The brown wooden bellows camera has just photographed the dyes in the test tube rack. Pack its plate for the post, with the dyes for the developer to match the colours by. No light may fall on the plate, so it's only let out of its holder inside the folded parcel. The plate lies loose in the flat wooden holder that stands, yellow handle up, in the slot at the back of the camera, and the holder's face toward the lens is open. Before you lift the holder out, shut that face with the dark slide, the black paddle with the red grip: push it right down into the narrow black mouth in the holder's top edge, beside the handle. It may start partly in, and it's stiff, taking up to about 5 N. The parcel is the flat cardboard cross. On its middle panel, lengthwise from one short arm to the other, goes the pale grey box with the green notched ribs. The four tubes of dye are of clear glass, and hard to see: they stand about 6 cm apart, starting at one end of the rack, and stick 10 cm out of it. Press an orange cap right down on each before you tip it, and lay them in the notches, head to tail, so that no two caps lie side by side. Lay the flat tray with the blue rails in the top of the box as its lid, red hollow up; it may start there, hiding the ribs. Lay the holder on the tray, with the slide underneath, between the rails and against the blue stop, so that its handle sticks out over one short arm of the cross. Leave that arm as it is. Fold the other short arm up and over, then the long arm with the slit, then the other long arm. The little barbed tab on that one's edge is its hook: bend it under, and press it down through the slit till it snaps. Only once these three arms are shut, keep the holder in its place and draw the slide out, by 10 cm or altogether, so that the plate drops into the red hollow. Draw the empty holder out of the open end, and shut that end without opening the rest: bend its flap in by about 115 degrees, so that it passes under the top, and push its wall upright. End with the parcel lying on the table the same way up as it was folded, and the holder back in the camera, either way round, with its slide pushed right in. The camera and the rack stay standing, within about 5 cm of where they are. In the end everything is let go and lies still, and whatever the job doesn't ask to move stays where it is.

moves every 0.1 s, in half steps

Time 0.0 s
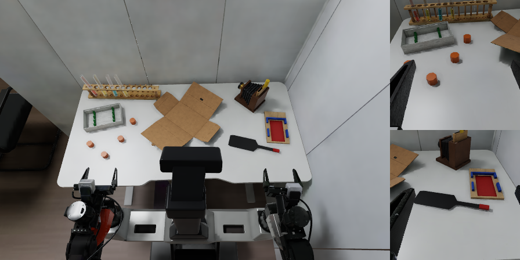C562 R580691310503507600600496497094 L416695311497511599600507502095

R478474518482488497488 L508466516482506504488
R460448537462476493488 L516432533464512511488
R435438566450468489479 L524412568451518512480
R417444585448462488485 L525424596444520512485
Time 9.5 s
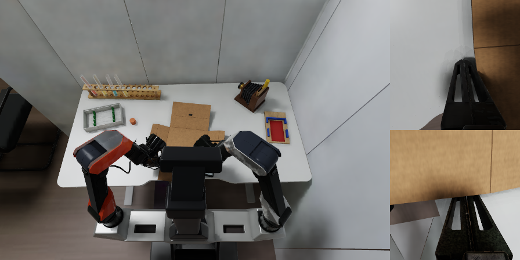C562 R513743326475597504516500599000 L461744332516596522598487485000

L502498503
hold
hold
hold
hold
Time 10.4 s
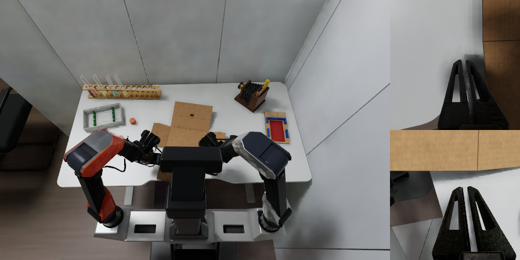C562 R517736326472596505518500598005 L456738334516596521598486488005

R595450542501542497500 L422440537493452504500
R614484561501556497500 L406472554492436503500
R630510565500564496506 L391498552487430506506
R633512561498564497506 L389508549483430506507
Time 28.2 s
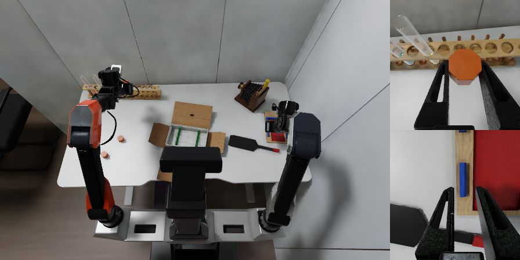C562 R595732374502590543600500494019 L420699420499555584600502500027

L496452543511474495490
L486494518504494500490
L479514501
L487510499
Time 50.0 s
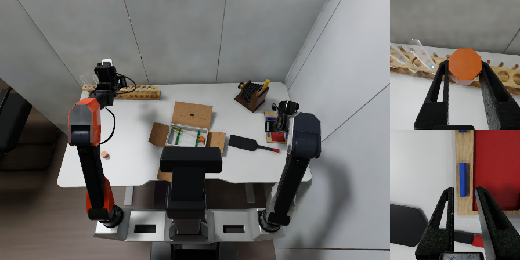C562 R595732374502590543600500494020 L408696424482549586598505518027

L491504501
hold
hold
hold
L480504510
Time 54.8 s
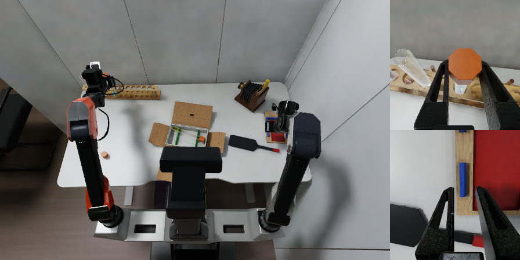C562 R595732374502590543600500494020 L391704433483542589598502517027

L500500500500500500490
hold
L500504500
L500506500
L501508497497500499519
L501508497497500499519
L501508497499500498516
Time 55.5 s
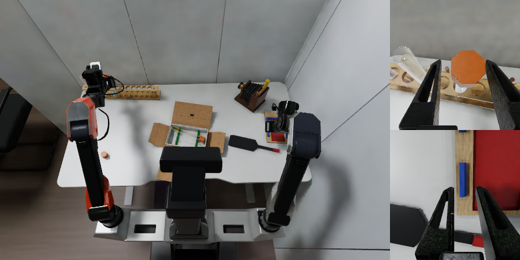C562 R595732374502590543600500494020 L391705433484543589598502517044

hold
hold
hold
hold
L500520500497500499500
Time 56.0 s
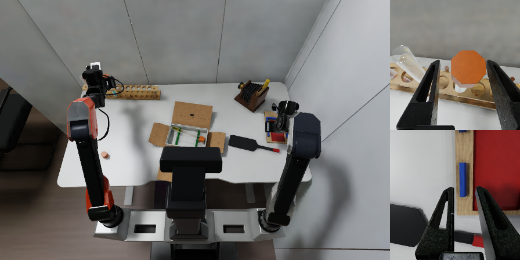C562 R595732374502590543600500494020 L391706433484543589599502517045

L497536499496500500500
L497548499493500500500
L499536498
L499528498
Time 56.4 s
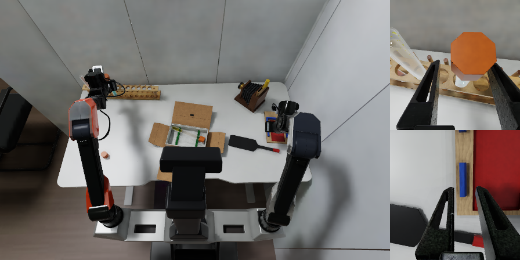C562 R595732374502590543600500494020 L391712433484545588598502517045

L499524498497500499500
L499522498
L499522498
L499522498496500500500
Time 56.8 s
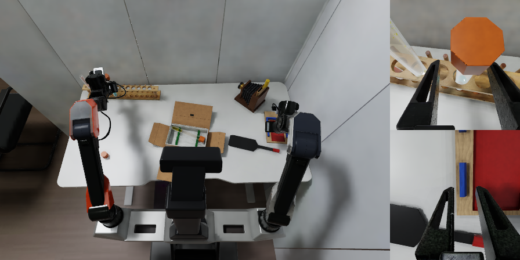C562 R595732374502590543600500494020 L390715433484546587598502517045

L500520500
L500518500
L500518500
L500510500
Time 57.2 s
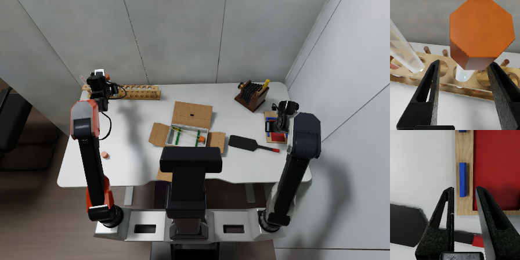C562 R595732374502590543600500494020 L390718433484547587598502517045

L500506500
hold
hold
hold
L500502500498500501460
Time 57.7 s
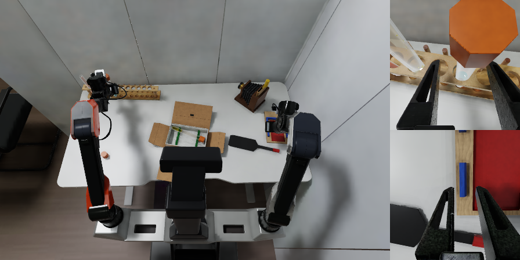C562 R595732374502590543600500494020 L390719433484548586599502517038

L500502500498500501460
L500502500500500500468
L500502500500500500484
L500500500500500500484
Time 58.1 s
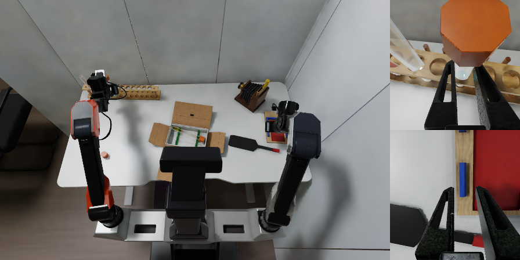C562 R595732374502590543600500494020 L390719433484548586599502517017

L500500500500500500484
L500472500
L499442503
L500414500
L501382502
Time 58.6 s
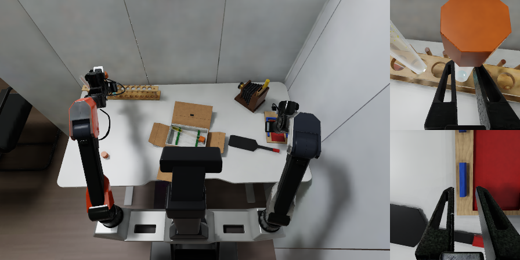C562 R595732374502590543600500494020 L391713432484552584599502517017

L501374502507500500490
L501378502507500500490
L517402489504500491490
L533426477498500482490
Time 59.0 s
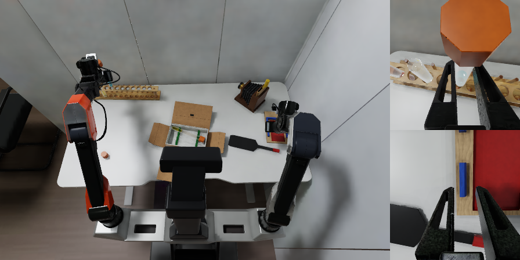C562 R595732374502590543600500494020 L392695431486552584598498518017

L565470452488502462490
L594504436481502448490
L606524421473500446490
L607528419469498446490
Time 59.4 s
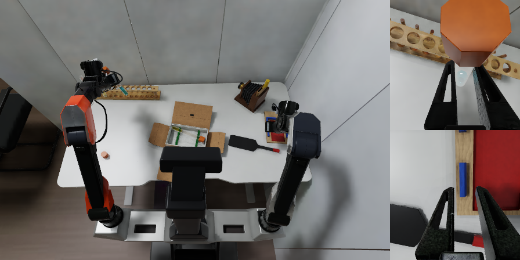C562 R595732374502590543600500494020 L409698418506567574591466523017

L605526420466494450490
L604526421466492453490
L606528421462490455490
L605532420457488458490
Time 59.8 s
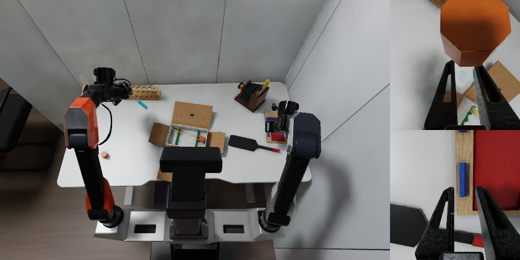C562 R595732374502590543600500494020 L429706403525579556572447544017

L606532421455486462490
L606534421452486464490
L608536420450484470490
L605538420448482474490
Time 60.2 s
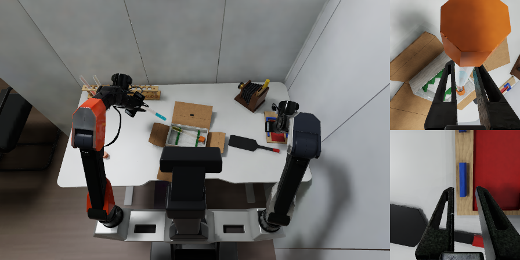C562 R595732374502590543600500494020 L448712387539586532550451571017

L607542419444482478490
L604544418443482484490
L605546420440480488490
L606544421443480491490
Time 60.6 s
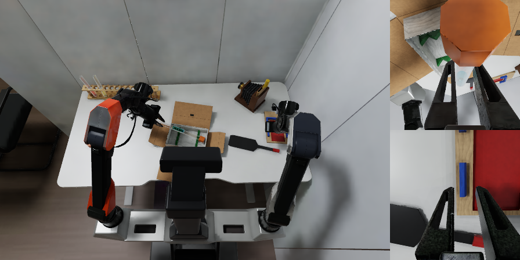C562 R595732374502590543600500494020 L468720371547588502530482593017

L604544421442480498490
L603546419440478502490
L577548442457486503490
L549554462473494503490
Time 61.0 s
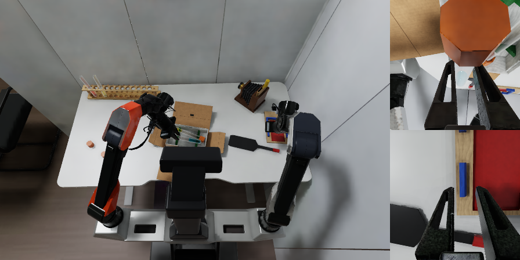C562 R595732374502590543600500494020 L485729358547586479517515597017

L522534482487496501490
L508514495
hold
L502496499
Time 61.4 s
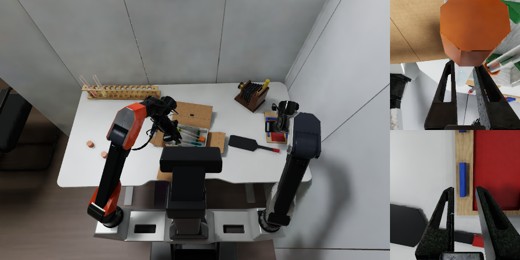C562 R595732374502590543600500494020 L486733356546585475515520597017

L502496499
L502496499
L503496501
L503496501
hold
L510500505500500496490
L520500509500500493490
L515506509
L507512503
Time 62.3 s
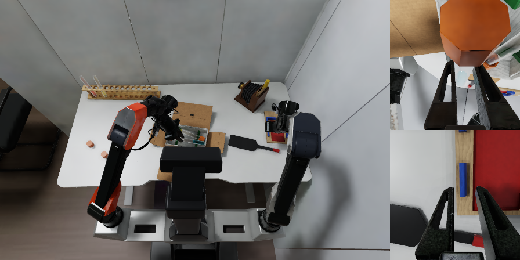C562 R595732374502590543600500494020 L489732358550584476516518597017

L500520500
L500524500
L499526498
L499520498
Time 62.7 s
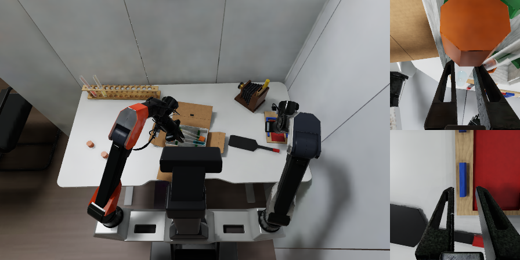C562 R595732374502590543600500494020 L489735358550583477516517597017

L499516498
L499518498
L499520498
L499520498
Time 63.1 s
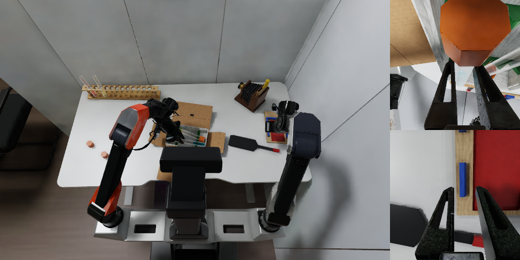C562 R595732374502590543600500494020 L489737358550583477516517597017

L499516498
L499514498
L499510498
L498506501
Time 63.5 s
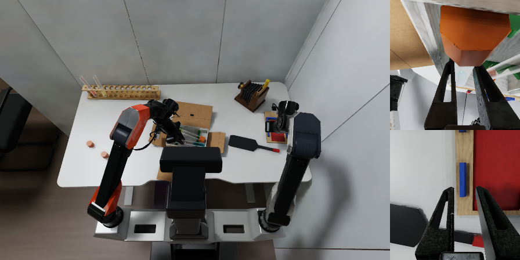C562 R595732374502590543600500494020 L489738358550583477516518597017

L498504501
L500504500
L497504499
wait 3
L500502500500500500514
L500500500500500500507
hold
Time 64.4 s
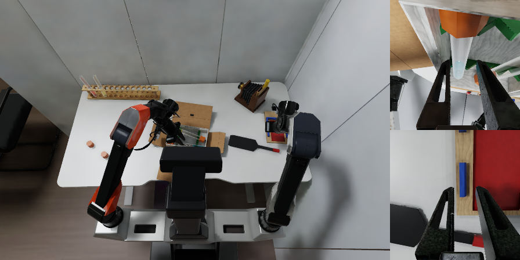C562 R595732374502590543600500494020 L489739358550583476516518597024

hold
hold
hold
L497466502
L492432505
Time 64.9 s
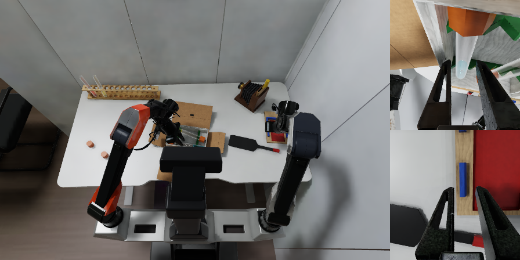C562 R595732374502590543600500494020 L488737357548583474516521596024

L503426519520510506500
L517434534539518513500
L535472533549522521500
L546504528554526523500
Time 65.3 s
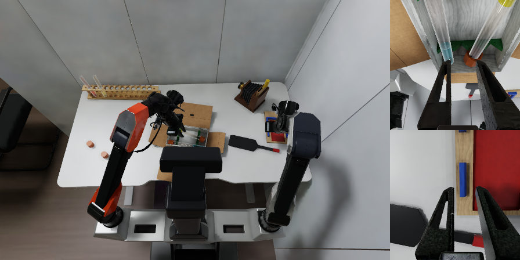C562 R595732374502590543600500494020 L491728364536593494526496596024

L547522522552524522505
L544528517549520521505
L529516508528512511500
L513504494507506503500
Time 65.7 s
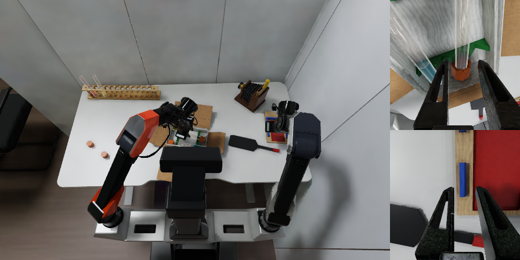C562 R595732374502590543600500494020 L498733367526595515539475589028

hold
hold
hold
L502516503
L508530505
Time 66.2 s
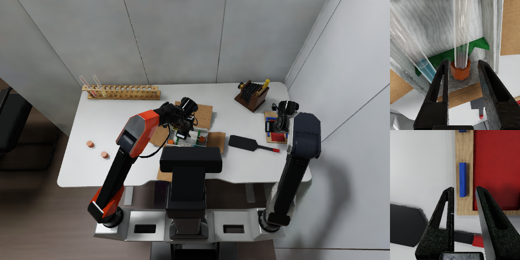C562 R595732374502590543600500494020 L498733368527595516539474589028

L508528505
L504532502
L505528504
L507526503
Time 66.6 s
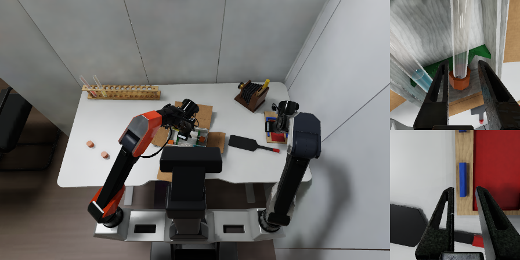C562 R595732374502590543600500494020 L499737369527595516539474589028

L506524501
L504516500
L504514500
L504516500
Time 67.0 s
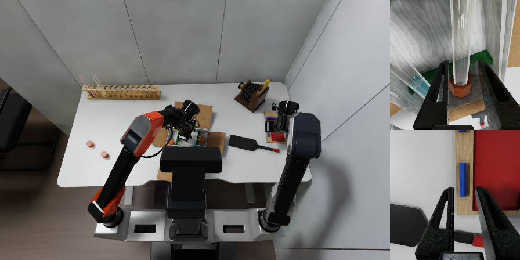C562 R595732374502590543600500494020 L500740369527595516539474589028

L506518501
L506516501
L502512499
L502506499
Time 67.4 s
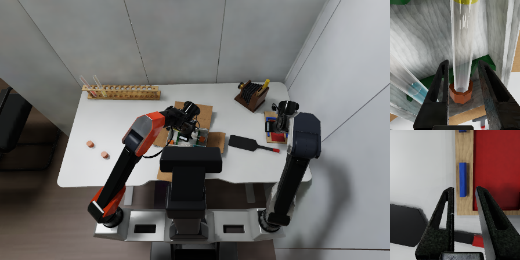C562 R595732374502590543600500494020 L500742369526595516539475589028

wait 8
L502504499500502500500
L503508498
L503506498500502500472
L501504497500502500472
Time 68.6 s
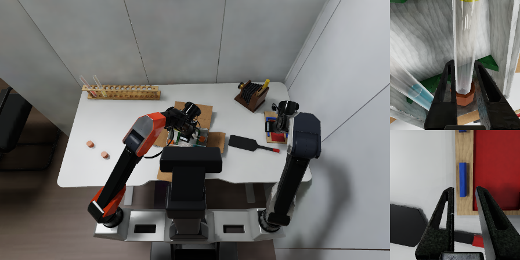C562 R595732374502590543600500494020 L501743369526595516539475588017

L500502500500502500483
L500502500500502500484
L500502500500502500484
L499488498
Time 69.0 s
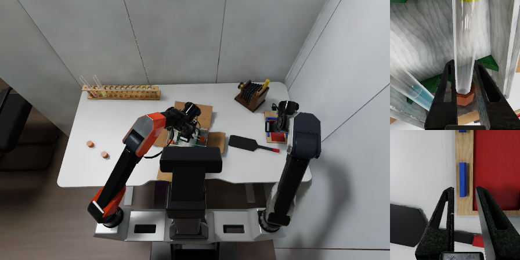C562 R595732374502590543600500494020 L501743369526595516540474588017

L500472500
L499472503508492497490
L504476510517484494490
L504480510524478492490
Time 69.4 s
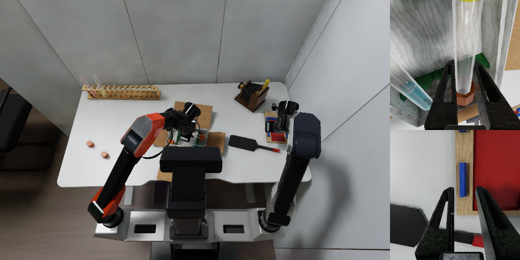C562 R595732374502590543600500494020 L501741371526593524533468589017

L504484510527476490490
L503490508525478491490
L500494504524478492490
L501502502514488496490
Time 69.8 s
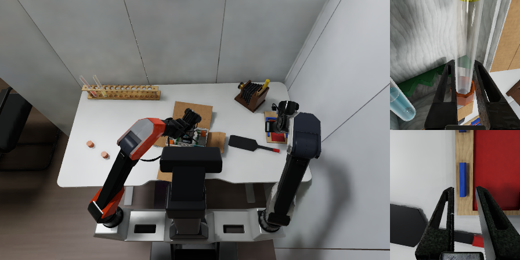C562 R595732374502590543600500494020 L501740373525587543517452586017

L501508497
L500508500
L501508502
L498506501
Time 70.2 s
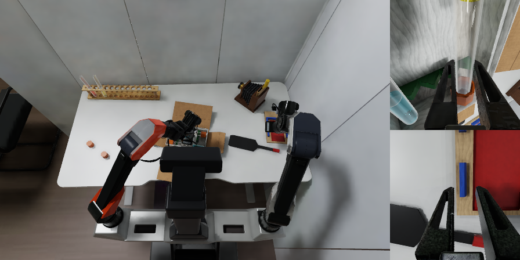C562 R595732374502590543600500494020 L502741373526586545516451585017

hold
hold
hold
L498500501500498500514
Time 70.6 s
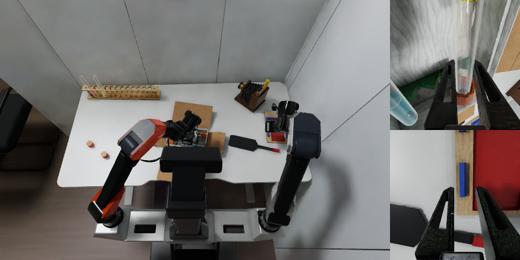C562 R595732374502590543600500494020 L502742373526586545516451585017

L498500501500500500507
hold
hold
hold
